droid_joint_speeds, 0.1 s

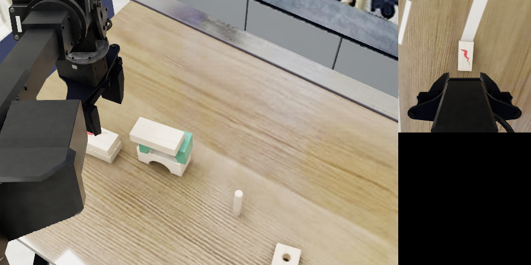R joints 32 12 13 1 65 -66, 276 174 92, -1 0 -100, 99 14 -1, 46. Camera 5 -121 584, 50 30 -81, 52 -86 0

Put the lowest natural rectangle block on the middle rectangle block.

[-0.46, -0.05, 0.13, 0.01, -0.05, -0.61, 0.17]
